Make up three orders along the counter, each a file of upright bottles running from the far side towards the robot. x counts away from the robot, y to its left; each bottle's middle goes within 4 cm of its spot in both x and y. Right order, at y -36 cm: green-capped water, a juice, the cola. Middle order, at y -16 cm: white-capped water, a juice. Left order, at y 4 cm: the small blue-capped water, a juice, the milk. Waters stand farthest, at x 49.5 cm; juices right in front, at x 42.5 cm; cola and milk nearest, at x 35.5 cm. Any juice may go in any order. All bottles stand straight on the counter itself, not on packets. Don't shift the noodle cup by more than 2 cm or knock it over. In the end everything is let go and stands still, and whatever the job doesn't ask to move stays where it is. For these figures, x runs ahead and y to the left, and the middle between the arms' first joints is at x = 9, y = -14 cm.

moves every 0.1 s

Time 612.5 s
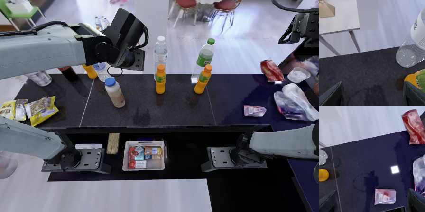C559 R602560343511584554598500481070 L472590357505570572600502491061

L422486520504468497500
L422486519504468498500
L422487519504469498500
L429490517504471498500
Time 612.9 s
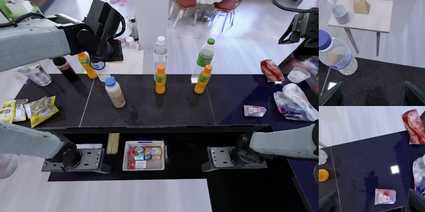C559 R602560343511584554598500481070 L448588364482569571597503523061

L436492515504474498500
L454494511504481498500
L467496508503486499500
L481497506502491499500
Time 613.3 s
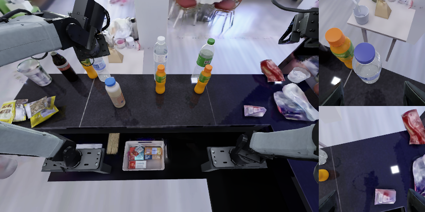C559 R602560343511584554598500481070 L434588366470567568592502539061

L488497505502494499500
L492497504502495499500
L493497504502496499500
L493497503502496499500
